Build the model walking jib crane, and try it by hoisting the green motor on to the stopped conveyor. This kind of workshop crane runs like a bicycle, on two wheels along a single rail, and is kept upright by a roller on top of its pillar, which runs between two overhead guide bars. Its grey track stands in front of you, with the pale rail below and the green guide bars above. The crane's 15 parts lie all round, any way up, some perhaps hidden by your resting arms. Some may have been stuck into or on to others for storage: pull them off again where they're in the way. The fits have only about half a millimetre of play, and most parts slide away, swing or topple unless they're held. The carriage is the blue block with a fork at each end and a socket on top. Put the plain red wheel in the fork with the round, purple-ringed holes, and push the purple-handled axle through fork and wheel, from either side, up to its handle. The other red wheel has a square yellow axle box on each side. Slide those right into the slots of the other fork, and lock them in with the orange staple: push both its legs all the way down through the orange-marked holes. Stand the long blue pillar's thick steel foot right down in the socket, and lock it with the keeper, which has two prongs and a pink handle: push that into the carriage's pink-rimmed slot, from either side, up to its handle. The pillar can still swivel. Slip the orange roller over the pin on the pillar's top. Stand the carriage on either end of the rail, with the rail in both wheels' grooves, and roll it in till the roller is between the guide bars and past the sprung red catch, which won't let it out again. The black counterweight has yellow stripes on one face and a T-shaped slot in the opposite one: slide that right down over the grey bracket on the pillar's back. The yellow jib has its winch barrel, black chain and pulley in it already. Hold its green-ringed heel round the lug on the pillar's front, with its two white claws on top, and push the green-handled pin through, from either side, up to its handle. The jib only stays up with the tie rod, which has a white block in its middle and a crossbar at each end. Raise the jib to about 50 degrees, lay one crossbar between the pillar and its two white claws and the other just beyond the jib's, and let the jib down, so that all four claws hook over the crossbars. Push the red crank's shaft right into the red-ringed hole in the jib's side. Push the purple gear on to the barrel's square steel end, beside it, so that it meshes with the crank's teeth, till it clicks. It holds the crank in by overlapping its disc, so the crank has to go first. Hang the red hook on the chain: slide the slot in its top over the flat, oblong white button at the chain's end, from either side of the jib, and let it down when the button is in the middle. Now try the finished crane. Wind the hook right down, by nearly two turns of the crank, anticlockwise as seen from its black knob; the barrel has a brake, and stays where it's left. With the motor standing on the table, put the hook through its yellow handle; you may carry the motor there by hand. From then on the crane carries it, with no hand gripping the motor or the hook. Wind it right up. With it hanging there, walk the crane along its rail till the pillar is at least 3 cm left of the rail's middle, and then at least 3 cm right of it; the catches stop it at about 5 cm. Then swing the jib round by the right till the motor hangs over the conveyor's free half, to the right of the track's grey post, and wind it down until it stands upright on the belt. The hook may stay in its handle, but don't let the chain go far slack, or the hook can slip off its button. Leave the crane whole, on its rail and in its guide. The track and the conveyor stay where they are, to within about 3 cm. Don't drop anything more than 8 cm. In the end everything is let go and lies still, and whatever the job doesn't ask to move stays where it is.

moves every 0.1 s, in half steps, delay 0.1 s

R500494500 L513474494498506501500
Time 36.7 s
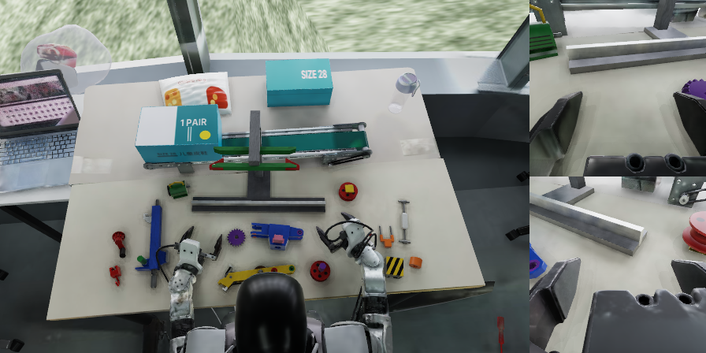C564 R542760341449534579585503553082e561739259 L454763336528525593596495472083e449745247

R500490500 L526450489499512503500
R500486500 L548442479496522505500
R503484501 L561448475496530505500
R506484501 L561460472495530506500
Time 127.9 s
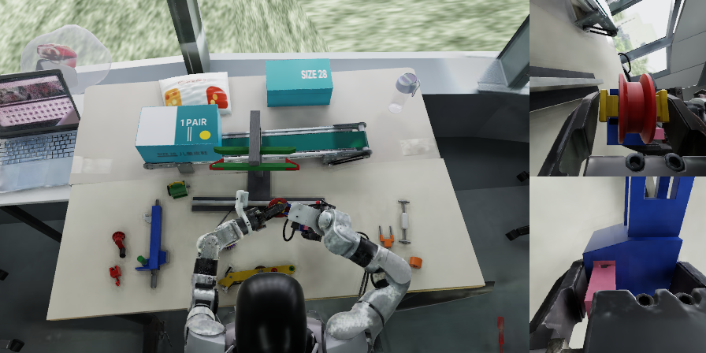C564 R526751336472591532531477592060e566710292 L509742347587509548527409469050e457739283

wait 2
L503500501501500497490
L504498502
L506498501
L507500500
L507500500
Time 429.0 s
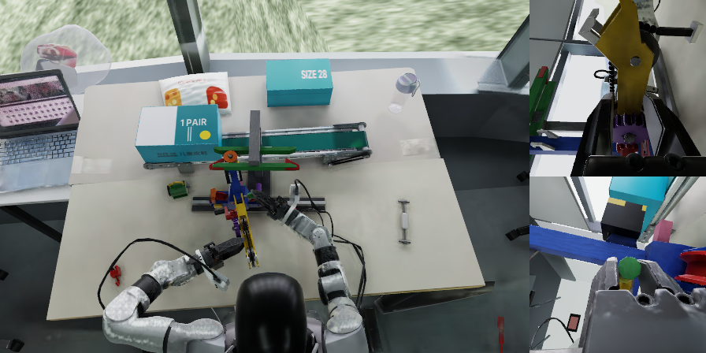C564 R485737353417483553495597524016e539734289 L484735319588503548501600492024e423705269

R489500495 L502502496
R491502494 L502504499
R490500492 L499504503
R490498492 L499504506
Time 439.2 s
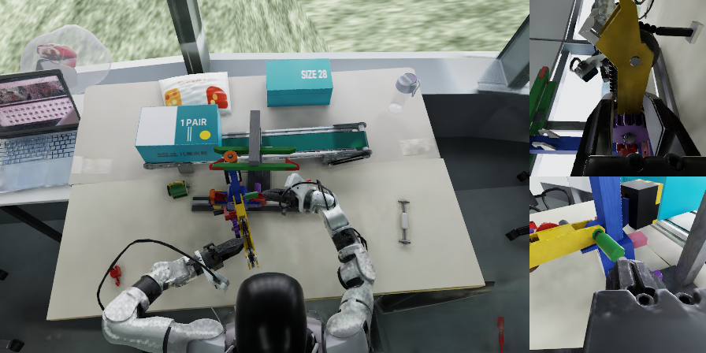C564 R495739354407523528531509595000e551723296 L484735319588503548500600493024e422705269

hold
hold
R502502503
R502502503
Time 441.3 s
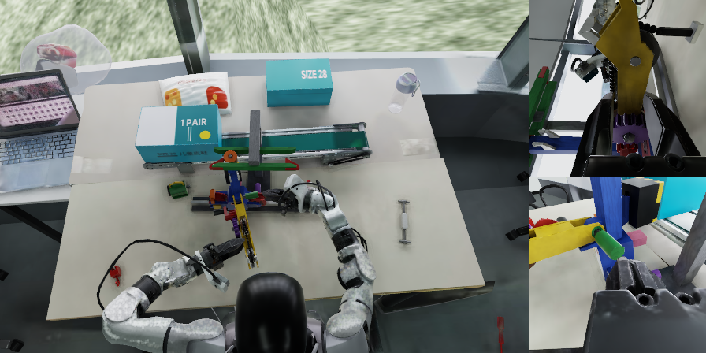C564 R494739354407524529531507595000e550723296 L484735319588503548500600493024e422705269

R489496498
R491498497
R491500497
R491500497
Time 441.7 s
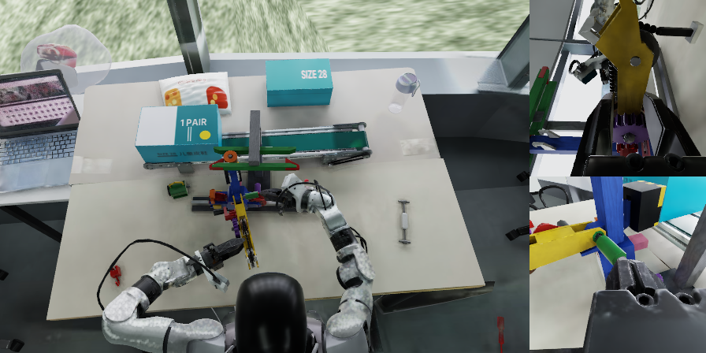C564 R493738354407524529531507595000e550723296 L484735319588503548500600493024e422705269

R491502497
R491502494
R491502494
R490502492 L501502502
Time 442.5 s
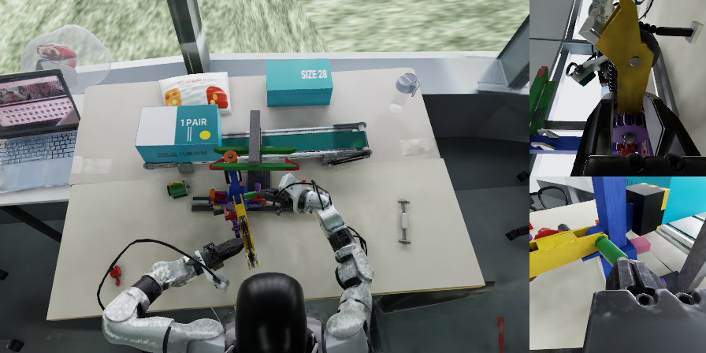C564 R491738354407524530532507594000e549723296 L484735319588503548500600493024e422705269

R491502494 L500496500
R490502492 L502496499
R490502492 L502496496
R490502492 L502498496
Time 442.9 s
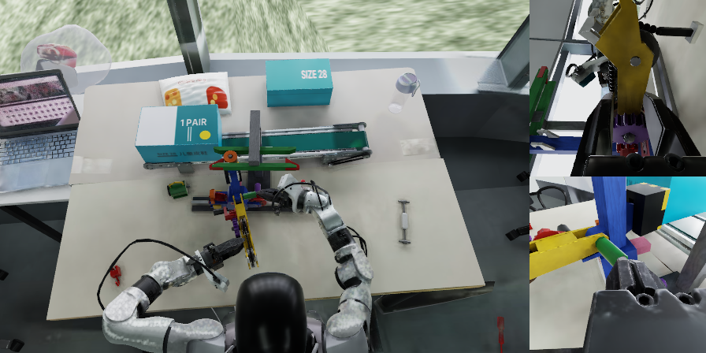C564 R491738354408524530532507594000e549723296 L484735319588504548500600493024e422705269

R490502492 L502500496
R491502494 L502500499
R492502496 L500500500
R492502496
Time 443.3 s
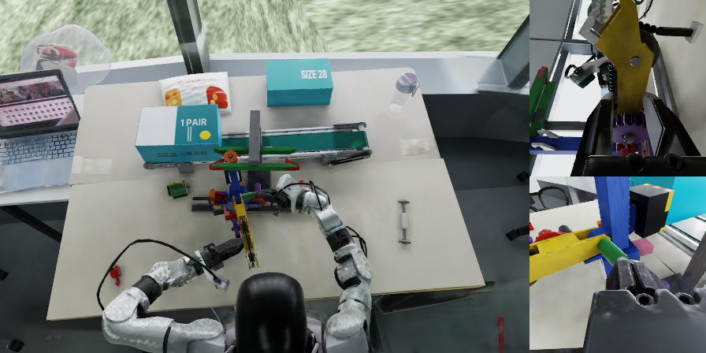C564 R490738353407524530532507594000e549723296 L484735319587504548500600493024e422705269

R491504494 L500498500
R491504494
R493502493
R493502493
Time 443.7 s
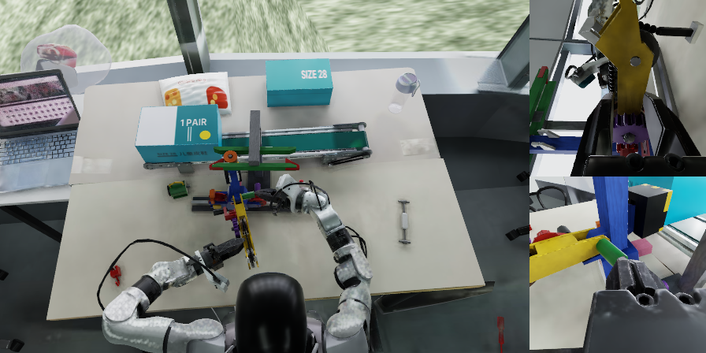C564 R490738354408524530533507594000e549723297 L484735319588504548500600493024e422705269

R493502493
R493502493
R493502493
R493502493
R493502493
R493502493
R493502493
R494502495
R494502495
R495502493
R502502496
R507502495
R508502497
R512502499
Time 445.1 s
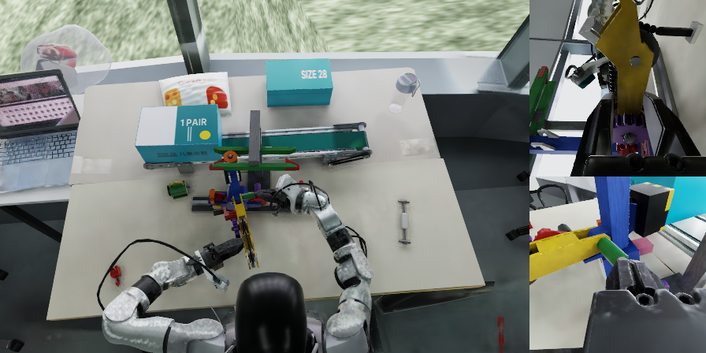C564 R490738353407524529531506595000e549723297 L484735319588504548500600493024e422705269

R517502503
R518502505
R516502506
R513500508
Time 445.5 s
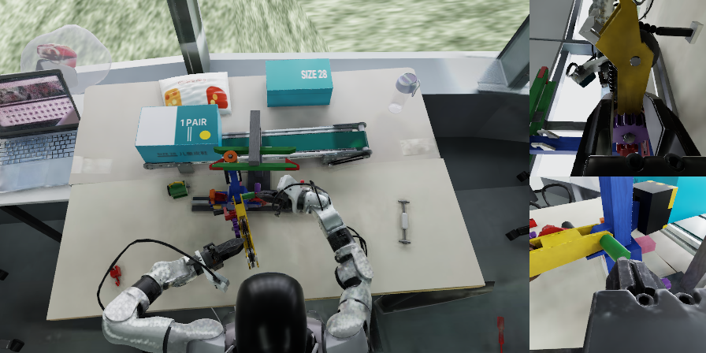C564 R490739353407524527530507595000e549723297 L484735319588504548500600493024e422705269

R512500506
R510500508
R509498506
R509498506
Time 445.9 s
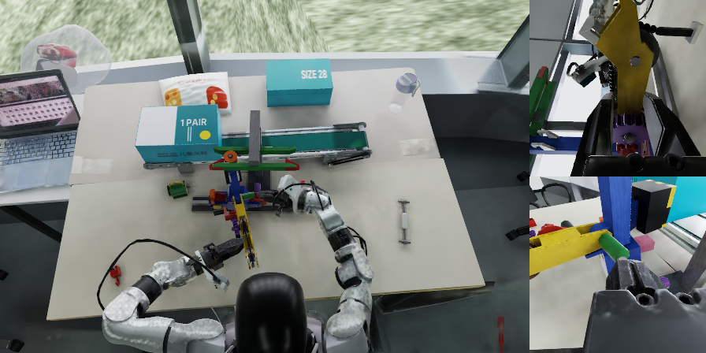C564 R491739353407525527530507595000e549723297 L484735319588504548500600493024e422705269

R509498506
R509498506
R509498506
R509498506
R509498506
R508498504
R505500504
R504500502
hold
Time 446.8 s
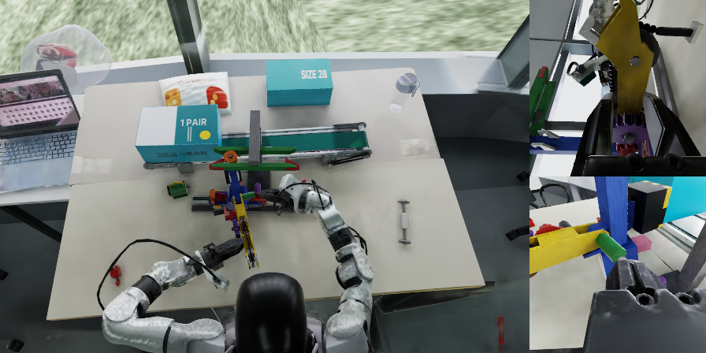C564 R492739353407525528531506595000e550723296 L484735319588503548500600493024e422705269

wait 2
R532504500497506499500
R562506501495512496500
R552502498495510496500
R549500490492514496500
R559506483488520494500
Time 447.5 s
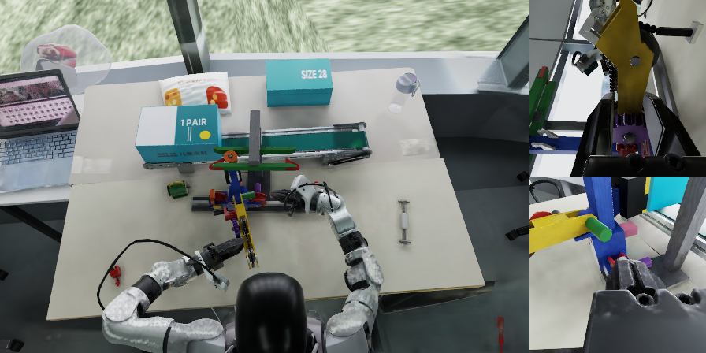C564 R501740353410528533537508593000e556723293 L484735319588503548500600493024e422705269

R563506483487522492500
R561502479485524493500
R567504480485526493500
R561504482487524492500
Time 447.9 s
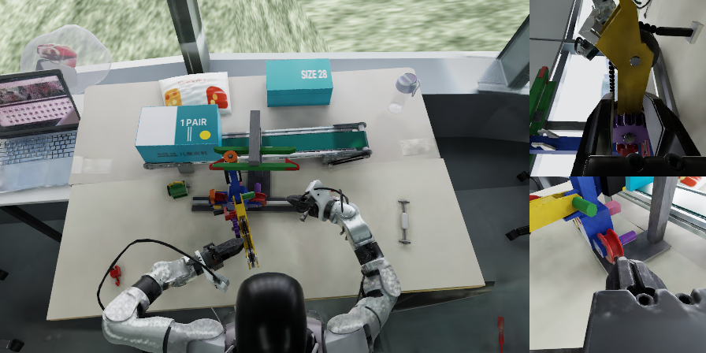C564 R515742350419537544552514584000e565723286 L484735319588503548500600493024e422705269

R561504482487524492500
R570506481486528490500
R566506483487526492500
R565504484488526494500
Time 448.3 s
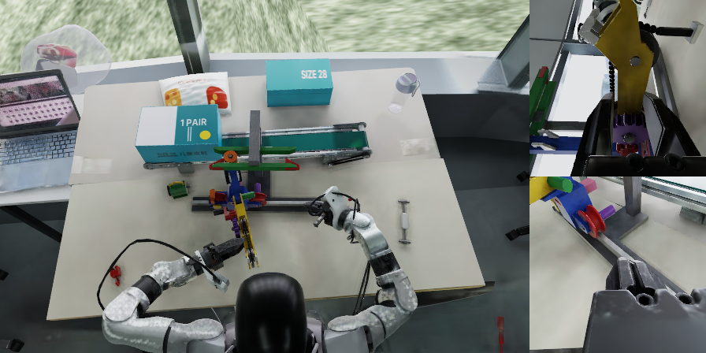C564 R525744346427545552564516575000e571721280 L484735319588503548500600493024e422705269

R573506483487528492500
R569506484487526492500
R569504484487526492500
R575508482486528490500
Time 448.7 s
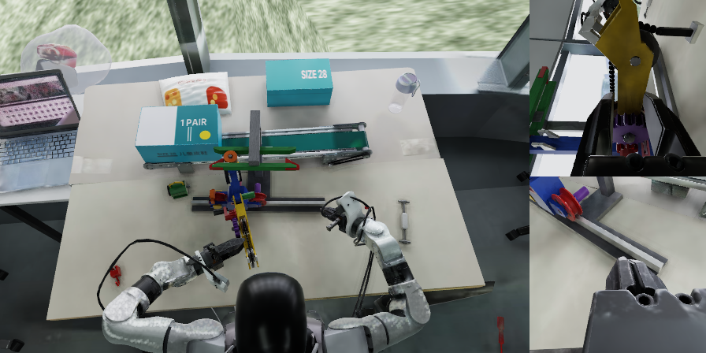C564 R537745343438553558575518563000e576718274 L484735319588503548500600493024e422705269

R571508483488526489500
R571506483488526489531
R578508482486528490531
R573508483486528490521
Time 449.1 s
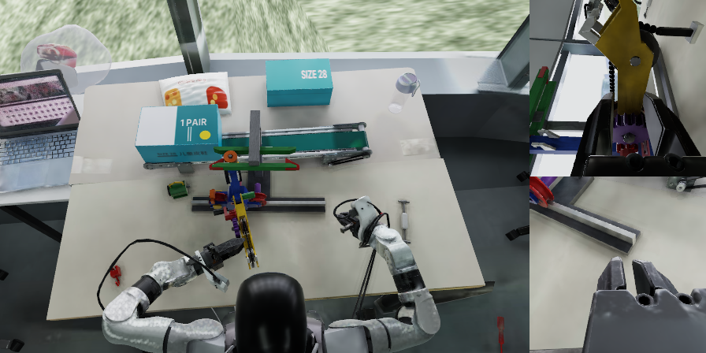C564 R548747339451561562585518550018e579715269 L484735319588503548500600493024e422705269

R576508484488528489500
R584510481485530489500
R578508482488528489500e505492482
R578508482488530489500e504494485
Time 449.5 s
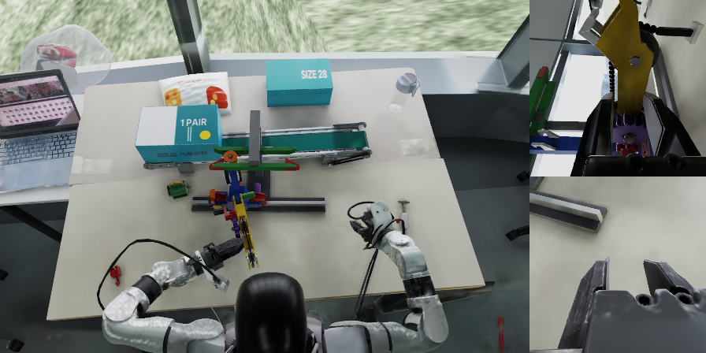C564 R562749336466570563593516533030e581712265 L484735319588503548500600493024e422705269

R586510480486532487500
R583512479486528487500
R580510479485528489500
R586510477484532487500
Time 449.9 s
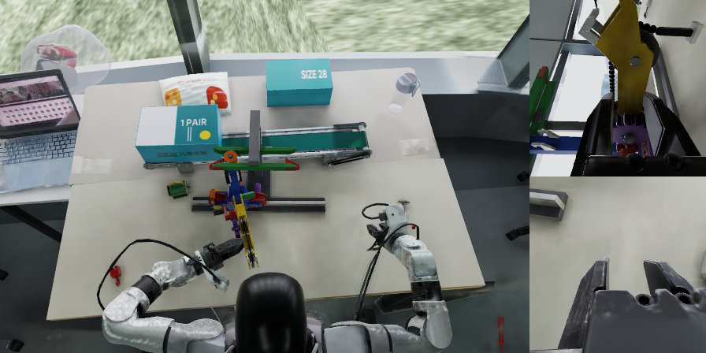C564 R573750333479576562598512517030e581710263 L484735319588503548500600493024e422705269

R581510476485530489500
R576514476485528489500
R573514479486526490500
R568514479486524490500
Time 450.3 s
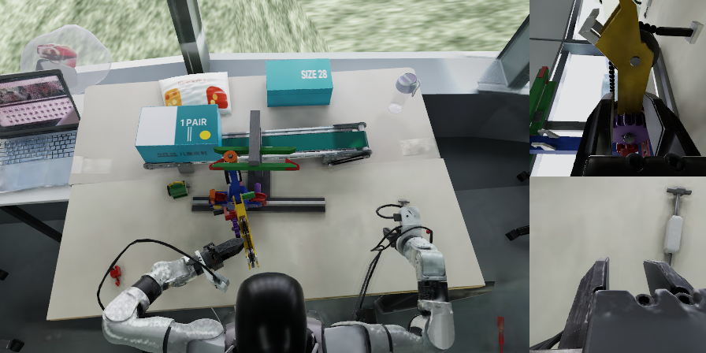C564 R584751330492581558600509501030e582708263 L484735319588503548500600493024e422705269

R561514479488520489500
R545510484490514490500
R538512491492512491500
R534516493493510493500
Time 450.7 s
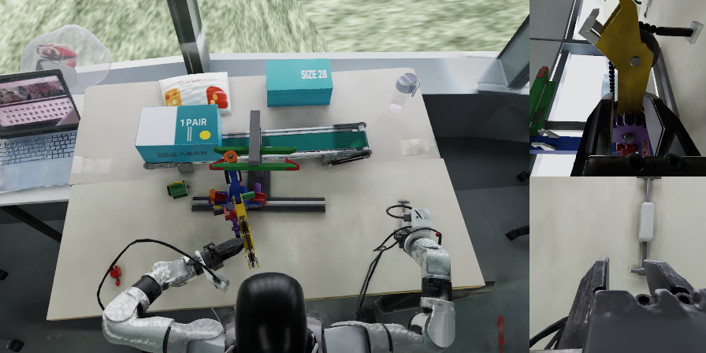C564 R590753328498584555600506494030e582708264 L484735319588503548500600493024e422705269

R534520493493510493500
R529522492494508495500
R525520495495506493500
R527518493495506493500
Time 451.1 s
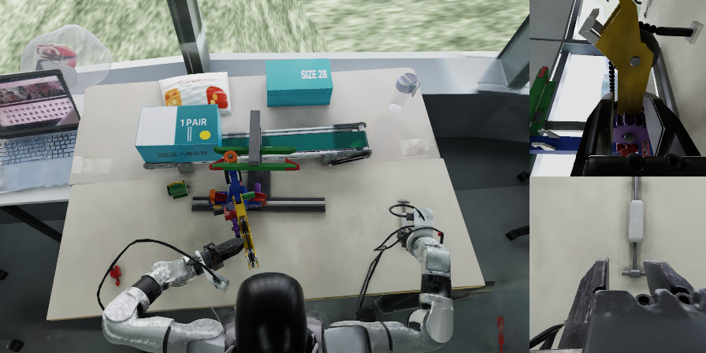C564 R593755329501585553599505490030e581708266 L484735319588503548500600493024e422705269

R525518495494506495500
R523514494494506495500
R520512491494506495500
R516508489495504496500
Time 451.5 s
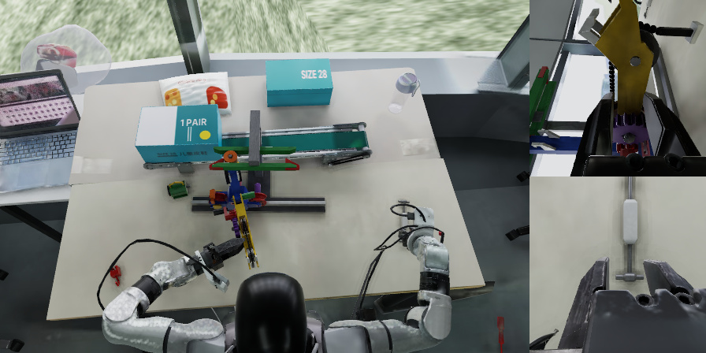C564 R595757330503585552599503488030e581709267 L484735319588503548500600493024e422705269

R515506490497504495500
R513506491
R513504491
R513502491
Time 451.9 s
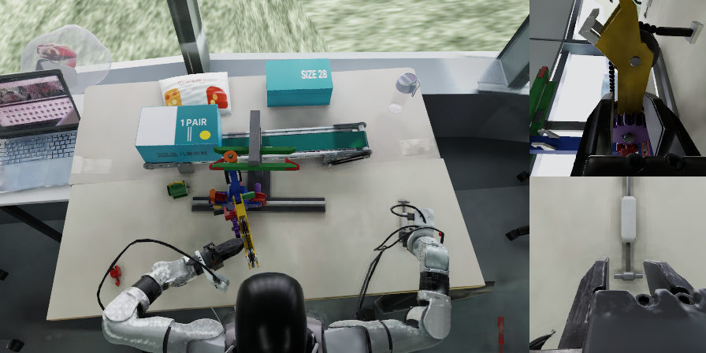C564 R595758329504586552599503488030e581709267 L484735319588503548500600493024e422705269

R513502491
R513502491
R514502493
R514502493
R514502493
R514502493
R514502493
R511502495
R508502494
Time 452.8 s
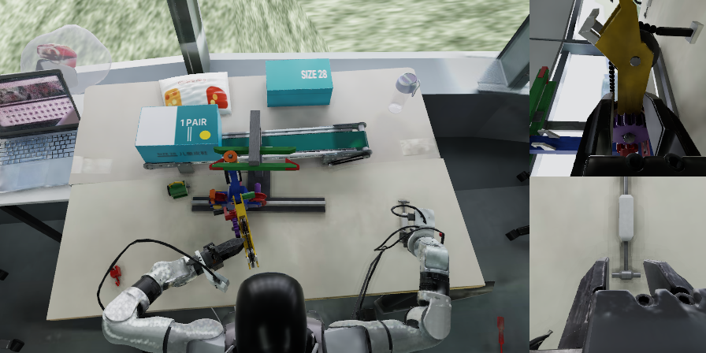C564 R596758329505586551599502487030e581709267 L484735319588503548500600493024e422705269

R505500497
R505500497
R503500498
R503500498
R503500498
R503500498
R503500498
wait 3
R499510506497500499500
R498522511496500501500
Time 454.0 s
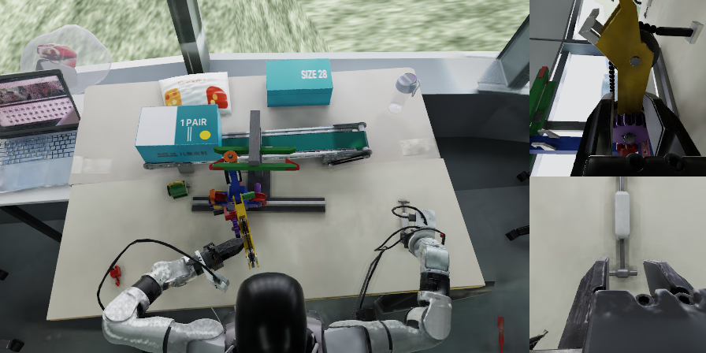C564 R596758329506586551599501486030e581710268 L484735319588503548500600493024e422705269

R496524508
R498528504
R497524507
R497522509
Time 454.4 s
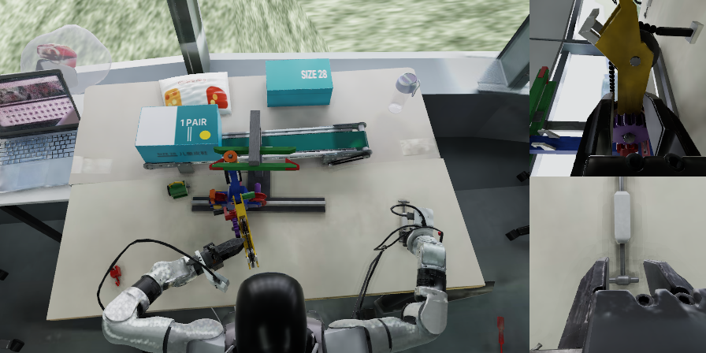C564 R597761330506587549599501486030e580711270 L484735319588503548500600493024e422705269

R497520507
R497516507
R496514505
R495510503498500501469
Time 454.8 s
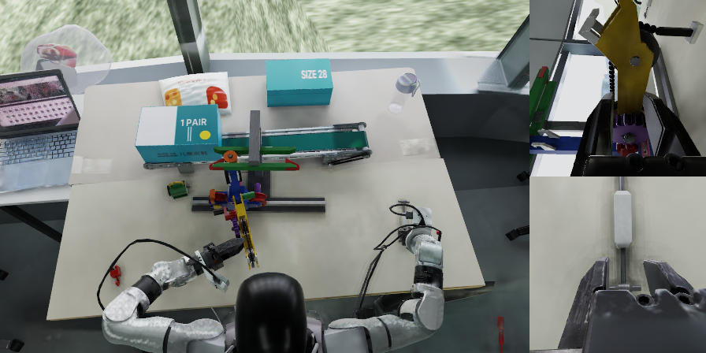C564 R597764331507587549599501486030e579712272 L484735319588503548500600493024e422705269

R494508502498500501469
R494504502498498501484
R494504499
R494506499
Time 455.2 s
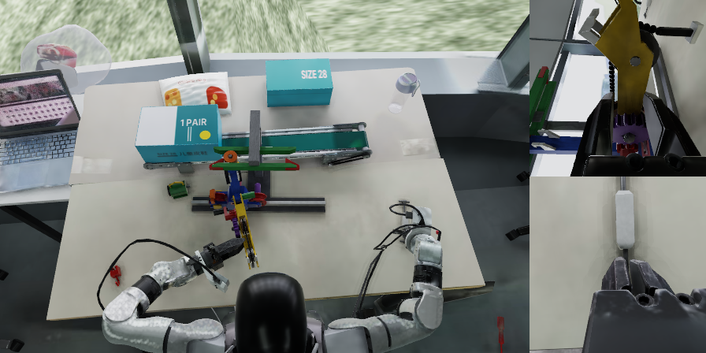C564 R597764332507587549599501486004e579712272 L484735319588503548500600493024e422705269

R494506499
R494498499
R494492499
R493494500
R493496505
R493496505
R493498505
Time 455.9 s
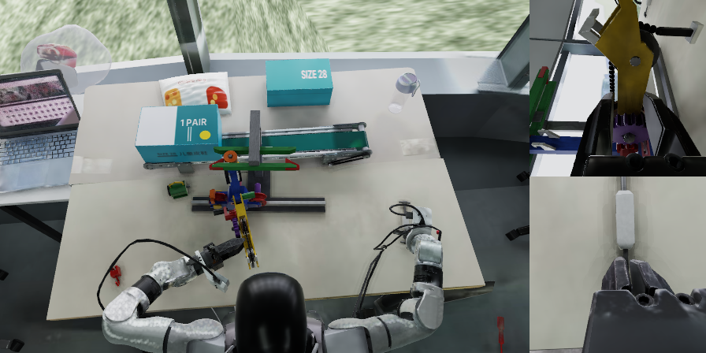C564 R597763331507587548599500486004e579712272 L484735319588503548500600493024e422705269

R493498505
R493498505
R493498505
R493498505
R493498505
R495500503
R496502501
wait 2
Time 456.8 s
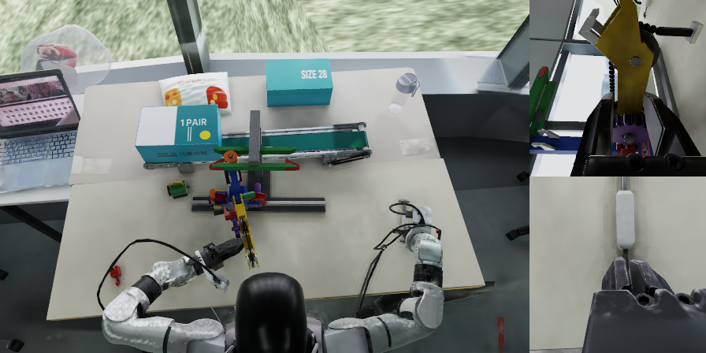C564 R597763332506587548599500486004e579712272 L484735319588503548500600493024e422705269

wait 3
L518502502502494499490
L534504503503490498490
L547502504503484498490
L548502506503482501490
L549500507503480501490
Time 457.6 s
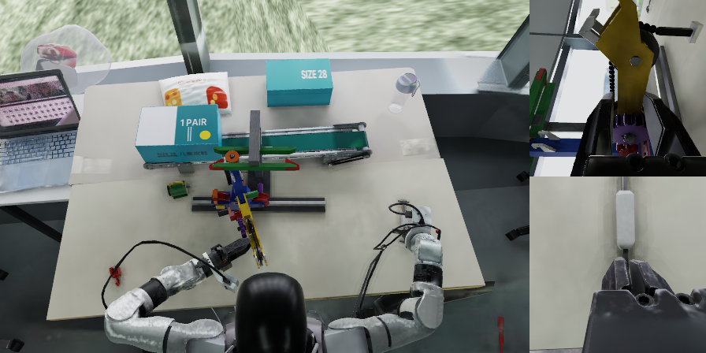C564 R596763332506587548599501486004e579712272 L489736320584502554501600495024e423708269

L547500509503480501490
L547502509503480501490
L545502508504480502490
L529502504502486503490
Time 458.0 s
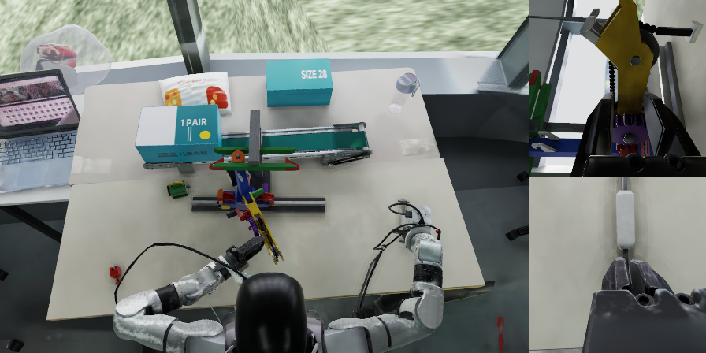C564 R596763332506587548599501486004e579712272 L497736322577501564503600496024e425714271

L524502503502490503490
L526502502502490503490
L527500501502492503490
L523500498502492503490
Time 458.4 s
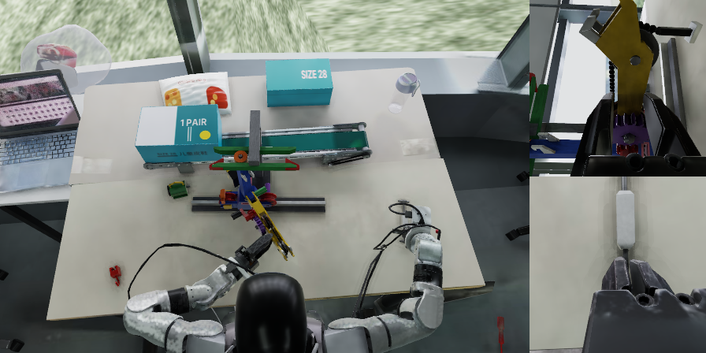C564 R596763332506587548599501486004e579712272 L502736323571501570502600496024e428721274

L517500496
L514504495507500503490
L512508492511502505490
L511512495512500506490
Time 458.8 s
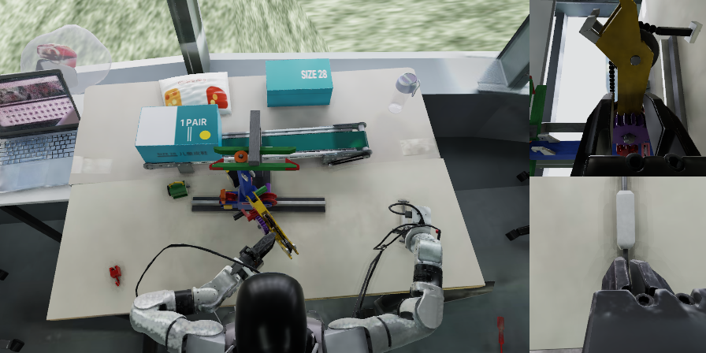C564 R596763332506587548599501486004e579712272 L503737324568501573500600498024e430724275

L513512494512500506490
L511508495508502504490
L510504493505504504490
L509500492
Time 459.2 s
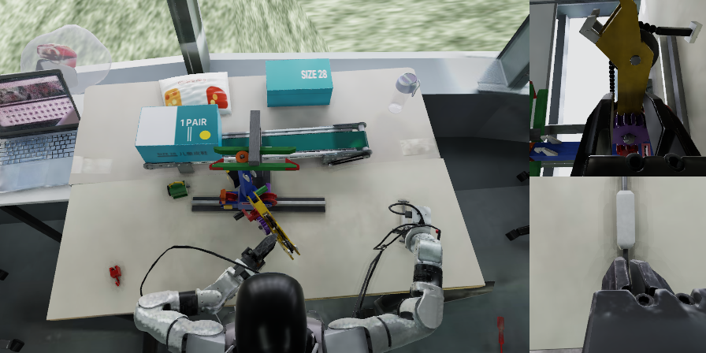C564 R596763332506587548599501486004e579712272 L504739324567500574497600503024e432726275

L507500493e503508493
L507500493e503508493
L507498493
L510498493
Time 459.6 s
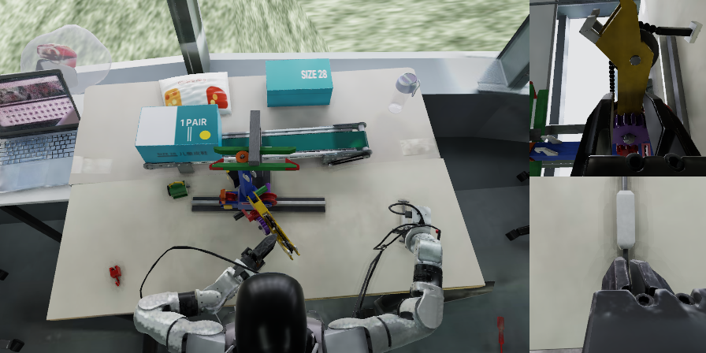C564 R596763332506587548599501486004e579712272 L504739324567500574496600504024e432726274

L508498494
L507498493
L509498492
L507498493
L507498493
L509498492
L507498493
L507498493
L509498492
L507498493
L507498493
L507498493
L507498493
L507498493
L507498493
L507498493
L507498493
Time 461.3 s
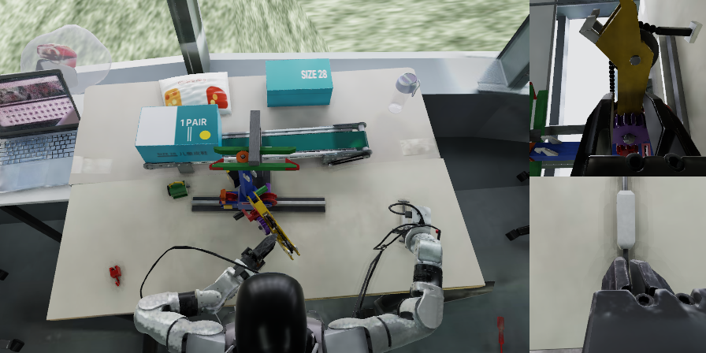C564 R596763332506587548599501486004e579712272 L504739324567500574496600504024e432727274

L507498493
L508498494501502497524
L507498495501502497524
L505500497499502498519
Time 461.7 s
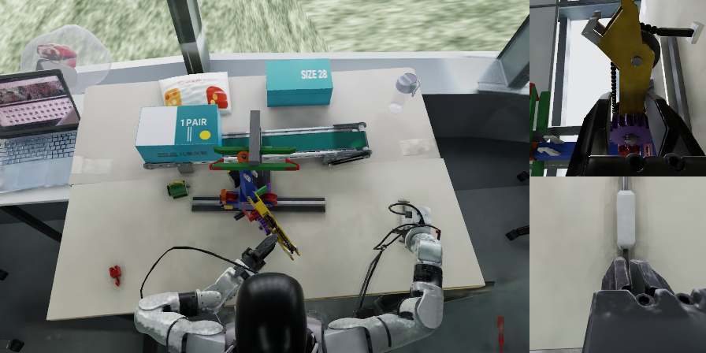C564 R596763332506587548599501486004e579712272 L505738324568498573497600505036e432727274

L499506498
L499506498
L497506499
L497506499
L499506498
L499506498
L499506498
L499508498
L499508498
L499508498
L500508500
L500508500
L500506500
L500506500
L500506500
L500504500
L500504500
L500504500
L500504500
L500504500
L500504500
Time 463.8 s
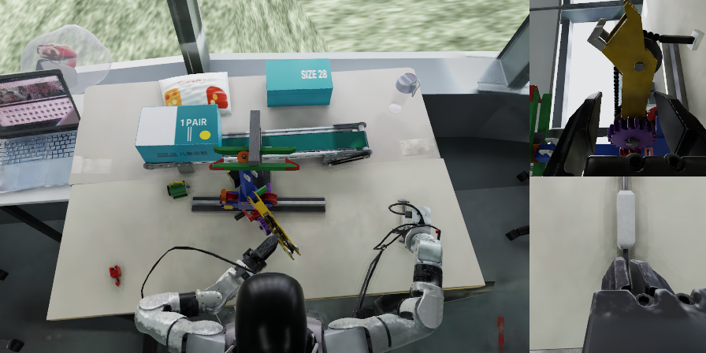C564 R596763332506587548599501486005e579712272 L505738323569498573497600505046e431726274

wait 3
R494478499503498501496 L479500488498500497500
R487456499504496499496 L458496475494502492500
R462446502514486503496 L460484474490506478500
R442446504522478504496 L476474483486510466500
R429450506527474503496 L489472491482510459500
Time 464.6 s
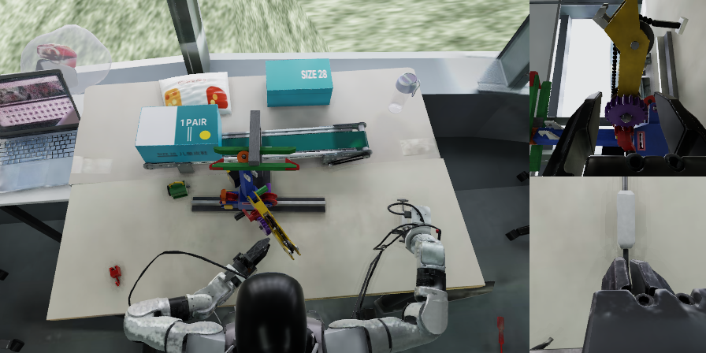C564 R593759330504586551600501491005e580710268 L499738320569498572503600500046e427722270

R424444514533472502496 L489476495480510460500
R425446515534472503496 L490478500478508462500
R426448512534472503496 L490480500478508462500
R426450512532472504496 L490478502478508462500
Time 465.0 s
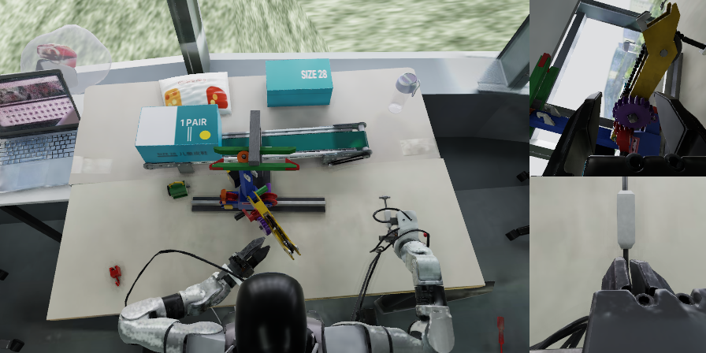C564 R581753330494578562600502508005e582710260 L498734319572489569526596488046e426719269

R426452510531472503496 L490478502480508460500
R429456506531472503496 L490478502480508460500
R429458503531472503496 L490478502480508460500
R432458503530472501496 L490476502478508462500
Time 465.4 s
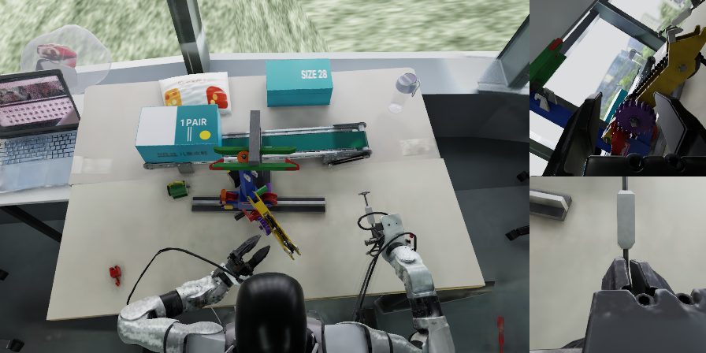C564 R568747330480566572597502525005e581712255 L496731319572481567546585474046e426719269

R433458502530472501496 L490476502478508462500
R434460500529474499496 L488476504480508460500
R434462500529474499496 L488476504479508459500
R431462499527474501496 L488476504479508459489
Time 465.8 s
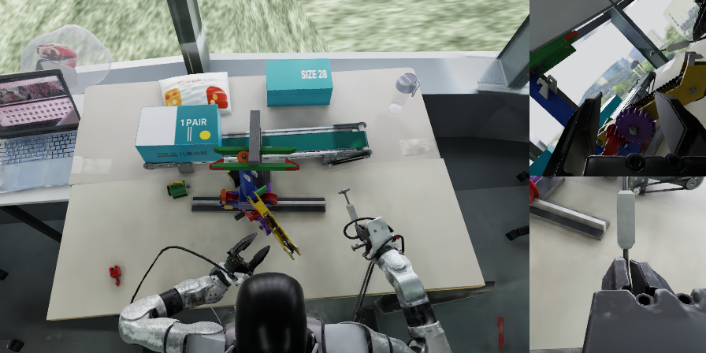C564 R555740331466552578591496542005e580715252 L495727318570472565564566460046e426720269

R432468496526472502496 L488478504477506460489e505518494
R431470495526472502496 L488478504478506462494e506518491
R431468495527472501496 L486476505480506460500
R428468494527472501496 L486474505480508460500
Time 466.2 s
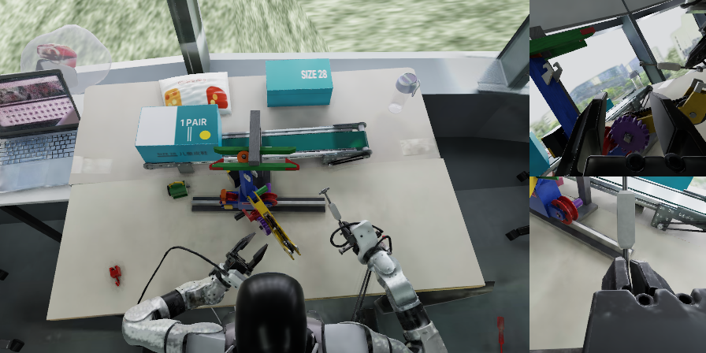C564 R545735330454541579584491554005e580717252 L494724318567465566573546450036e427723268

R428468494526472502496 L486478505480508460500
R429470493526472502496 L488480504478508462500
R429472493526472502496 L488482504478508462500
R429472493526472502496 L487482502478508462500
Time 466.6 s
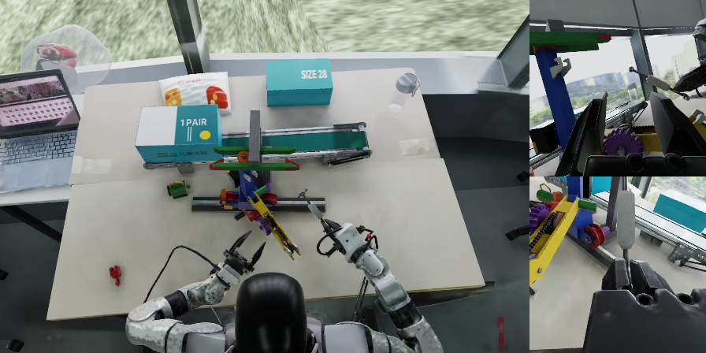C564 R532729330441528575574482565005e579720255 L493719319561458567578522442036e428725269

R428472491526472502496 L487482502477508460500
R430474490523472501496 L488482504475508461500
R428474491523472501496 L490480502477510460500
R428474491523472501496 L491480501477510460500
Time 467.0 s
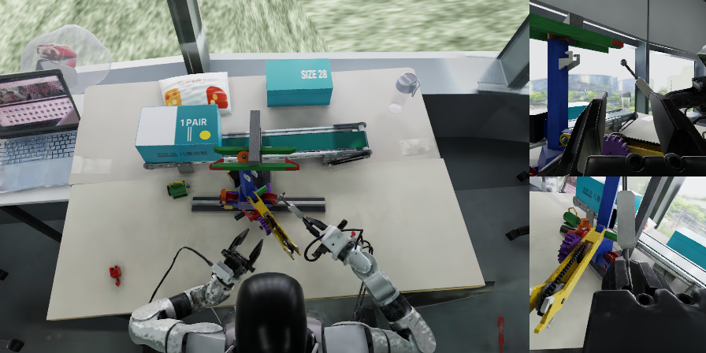C564 R520723330428516568562471573005e577723260 L491716319554454570578496437036e430727269

R430478490523472501496 L491480501480508460500
R455490492516482501496 L493486500486506473500
R461490493513484501496 L494486502487506477500
R462488495513486501496 L495486503488506479500
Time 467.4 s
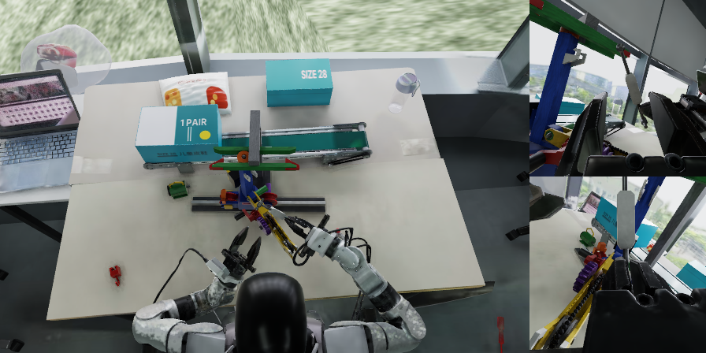C564 R509719329419508558552462577004e574726267 L490713319548451573572474436036e431729269

R458484495514484503496 L496484505488506479500
R469492494510488500496 L496490505490504482500
R475492495507490500496 L500488507494502487500e506508501
R478492496507492500496 L504488512496502491500
